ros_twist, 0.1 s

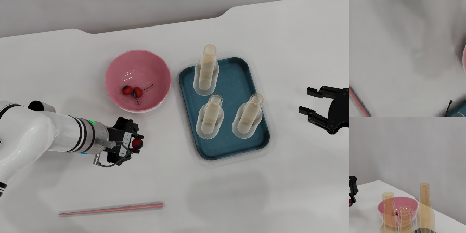R 374 -253 194, 58 75 -31, 79 -61 0, 35. L 370 92 138, 8 -44 -89, 86 -42 29, 23. Camera 120 57 1033, 31 -6 -95, -18 -98 0

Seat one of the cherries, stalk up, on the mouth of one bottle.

right_twist: {linear: {x: 0.000, y: 0.000, z: 0.000}, angular: {x: 0.00, y: 0.00, z: 0.00}}
right_gripper: {position: 0.034}
left_twist: {linear: {x: 0.003, y: -0.026, z: 0.172}, angular: {x: -0.06, y: -0.54, z: -0.46}}
left_gripper: {position: 0.019}
